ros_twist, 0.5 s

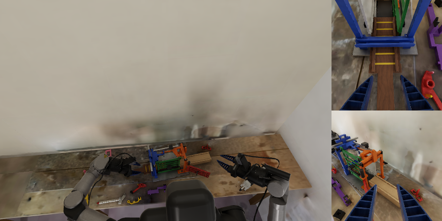R 328 -282 270, 67 67 -32, 71 -71 0, 34. L 404 215 67, 5 -73 -68, -99 -10 3, 46. Camera -65 41 1203, 65 -4 -76, -9 -100 -3

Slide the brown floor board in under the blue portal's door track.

right_twist: {linear: {x: 0.000, y: 0.000, z: 0.000}, angular: {x: 0.00, y: 0.00, z: 0.00}}
right_gripper: {position: 0.035}
left_twist: {linear: {x: -0.014, y: 0.119, z: 0.003}, angular: {x: -0.35, y: -0.05, z: 0.00}}
left_gripper: {position: 0.043}
